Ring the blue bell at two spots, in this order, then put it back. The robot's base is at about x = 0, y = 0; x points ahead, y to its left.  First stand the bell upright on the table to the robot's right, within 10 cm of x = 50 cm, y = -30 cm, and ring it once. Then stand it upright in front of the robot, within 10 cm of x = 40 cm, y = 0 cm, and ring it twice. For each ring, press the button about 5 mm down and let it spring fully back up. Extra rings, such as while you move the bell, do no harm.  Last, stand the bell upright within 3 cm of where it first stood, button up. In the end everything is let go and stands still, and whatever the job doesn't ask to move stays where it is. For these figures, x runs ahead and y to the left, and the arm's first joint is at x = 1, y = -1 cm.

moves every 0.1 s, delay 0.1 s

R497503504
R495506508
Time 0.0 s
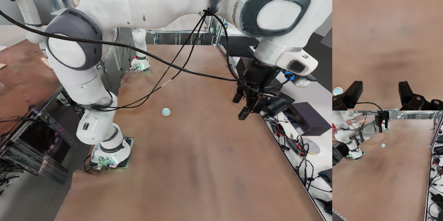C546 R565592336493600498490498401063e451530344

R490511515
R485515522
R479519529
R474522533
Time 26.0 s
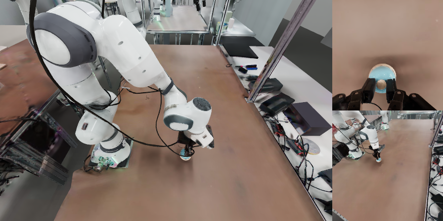C546 R528679340496600500490499401020e445529345

R493505513500501496490
R494508512500500496490
R495509510500500497490
R496508507501500497490
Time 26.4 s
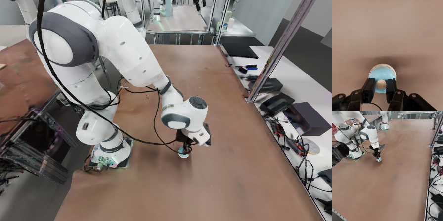C546 R526680343497600499490499401020e445529345

R497510506
R498511505501501497490
R499509504
R499510504
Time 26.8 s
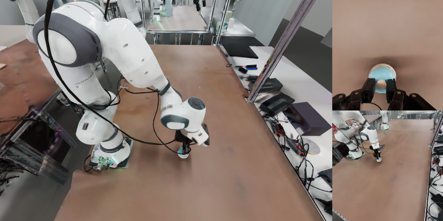C546 R526682344498600499490499400020e446529345

R499510504
R499508504
R499508504
R499508504
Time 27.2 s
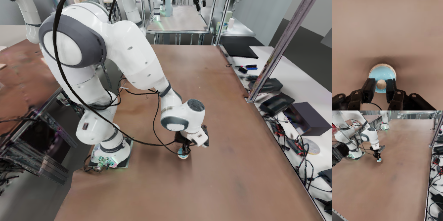C546 R526685344498600499490499400020e449530345

R499506504
R499504504
R499502504
R499501504
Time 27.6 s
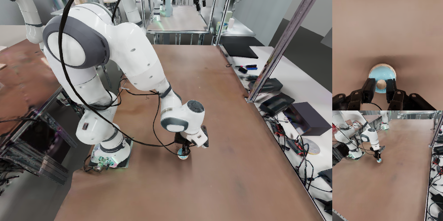C546 R526686344498600499490499400020e450530345

R498501504
R498500503
R498499502
R498499502
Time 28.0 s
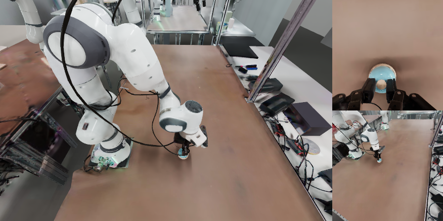C546 R526687345500600500490500401020e450530345

R498499502
R498499501
R498499501
R498499500
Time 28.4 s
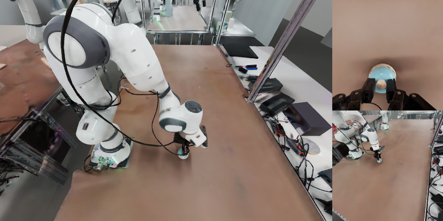C546 R526687345500600500489500401020e450530345

hold
hold
R500498499500499500514
R501498499500499500511
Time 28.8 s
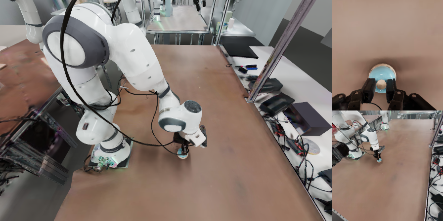C546 R525687345500600500489500401020e450530345

R501497499500499500511
R501497499500499500506
R501490499
R502484498
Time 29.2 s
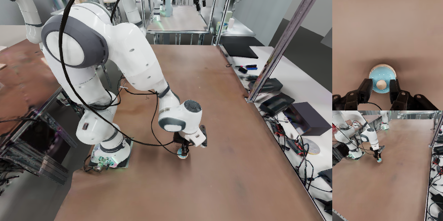C546 R525687345500600500489500401031e449530345

R501479498
R499476498
R499479498500499502469
R499484498500499502469
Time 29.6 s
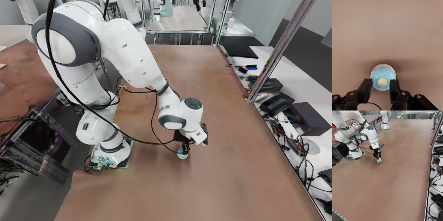C546 R526682345501600500489500401030e445529346

R499492498500499502471
R499499498500499502479
R498505498500499502486
R498509498500499502494
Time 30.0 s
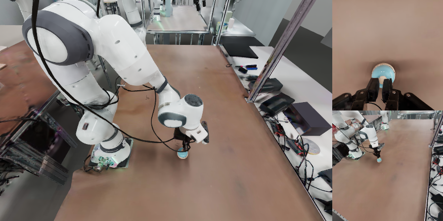C546 R526679345502600500489500401003e441528346

R499512498
R500514498
R502513498
R503514498
